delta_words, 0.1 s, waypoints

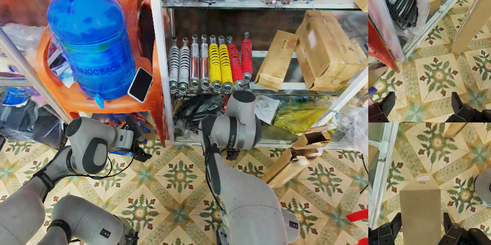R 174 824 402, 0 100 -4, 23 -4 -97, 69. L -174 829 414, 49 85 20, 51 -9 -86, 89. Camera 1143, -1 83 56, 100 1 0

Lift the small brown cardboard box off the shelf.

R right 2 down 6 away 1 tipaway 2 ccw 3 close 56 L right 43 down 31 away 6 tipaway 6 cw 8 tipright 12
